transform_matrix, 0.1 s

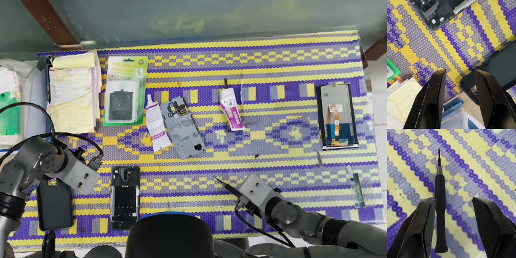R 146 -147 46, 42 47 -78, 75 -66 1, 35. L 203 233 120, -8 -11 -99, -81 59 0, 28. Camera 109 -22 937, 21 -1 -98, -4 -100 0
right matrix: 0.507 0.753 0.420 0.146 0.587 -0.658 0.471 -0.147 0.631 0.008 -0.776 0.046; gripper: 0.035
left matrix: -0.582 -0.809 -0.081 0.203 -0.802 0.587 -0.111 0.233 0.137 0.001 -0.991 0.120; gripper: 0.028

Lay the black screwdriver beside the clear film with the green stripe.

right matrix: 0.487 0.770 0.412 0.142 0.585 -0.638 0.501 -0.134 0.648 -0.003 -0.761 0.049
left matrix: -0.583 -0.809 -0.081 0.203 -0.801 0.588 -0.112 0.233 0.138 0.000 -0.990 0.120; gripper: 0.030
